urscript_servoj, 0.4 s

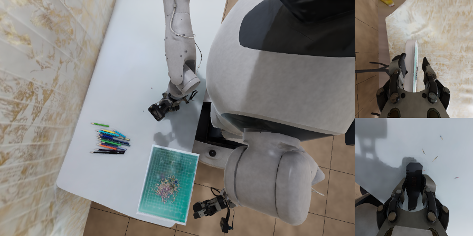R joints -10 -75 -32 -110 1 51 28, 250 42 33, 25 28 -93, 77 -64 1, 36. L joints 126 -100 -127 -63 -38 -56 -33, 32 494 4, 81 58 -11, 9 6 99, 39. Camera 170 210 851, 3 -15 -99, -98 -18 0
servoj([-0.1715, -1.3046, -0.5633, -1.9150, 0.0139, 0.8924, 0.4843]) # right
rq_move(178) # right
servoj([2.1919, -1.7435, -2.2108, -1.1039, -0.6552, -0.9779, -0.5815]) # left
rq_move(172) # left

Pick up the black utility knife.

servoj([-0.2496, -1.3141, -0.5334, -1.9249, 0.0353, 0.9994, 0.4466]) # right
rq_move(255) # right
servoj([2.1622, -1.7799, -2.2810, -1.1079, -0.6279, -0.9528, -0.6337]) # left
rq_move(170) # left
